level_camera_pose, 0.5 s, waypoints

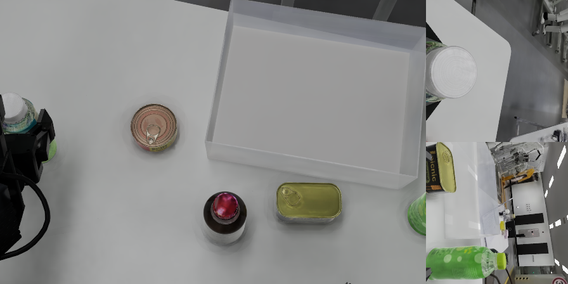R 246 950 127, 5 12 99, 99 11 -6, 107. L -280 895 349, -4 58 81, 100 0 5, 54. Camera 1045, 0 94 33, 100 0 0
R562738282505512599599511494107 L430724337496558581600500505054

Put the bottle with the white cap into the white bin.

L433718338500557582600500500013
